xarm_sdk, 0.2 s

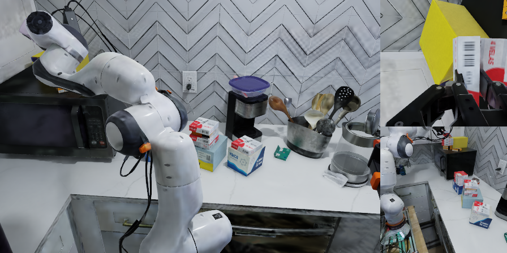R 648 476 506, 85 23 -47, -42 -25 -88, 24. Camera -502 21 835, 86 -5 -51, -5 -100 1
arm.set_servo_cartesian([648.2, 475.5, 505.6, -118.2, -6.8, -71.4])
arm.set_gripper_position(232)

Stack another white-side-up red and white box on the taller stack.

arm.set_servo_cartesian([656.0, 478.2, 503.8, -117.9, -5.8, -72.9])
arm.set_gripper_position(3)
